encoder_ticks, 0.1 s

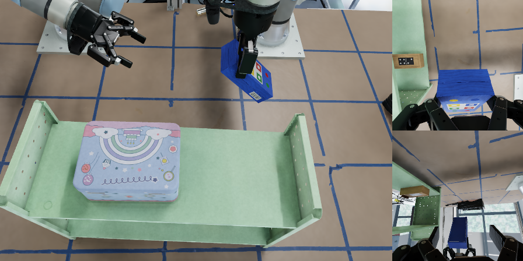R joints 74 -115 147 -126 -23 93, 354 -77 255, 27 87 -40, -95 30 0, 88. L joints -99 -85 -98 -86 90 84, 436 164 316, 1 -2 -100, -100 7 -1, 77. Camera 889 38 807, -49 5 -87, 1 100 5
2893,742,3723,614,1782,3109,88,921,1080,932,1070,3066,3007,77

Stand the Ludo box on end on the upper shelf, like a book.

2893,742,3723,614,1782,3109,88,982,1015,1122,946,2862,3055,36
